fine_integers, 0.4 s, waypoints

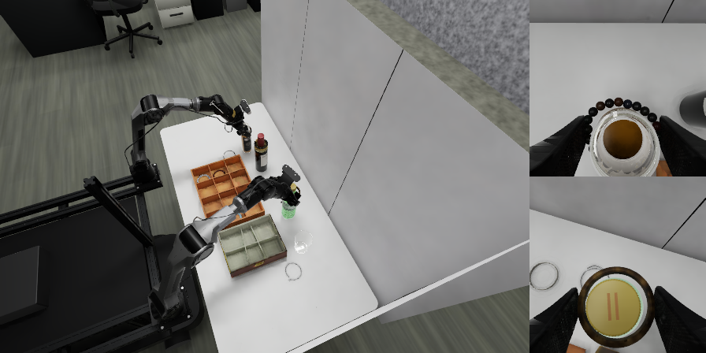R 537 -105 212, 61 22 -76, 35 -94 0, 62. L 490 315 150, 48 1 -88, 2 -100 1, 61. Camera 246 -579 1133, 20 52 -83, 93 -36 0
53734,-10484,21185,-27927,-4986,-10367,6163,48968,31479,15015,-30424,-398,-7815,6079

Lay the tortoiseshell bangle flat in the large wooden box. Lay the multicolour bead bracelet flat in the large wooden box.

53631,-10238,27830,-27874,-5005,-10391,5628,48734,31427,18201,-30474,-262,-7718,5606
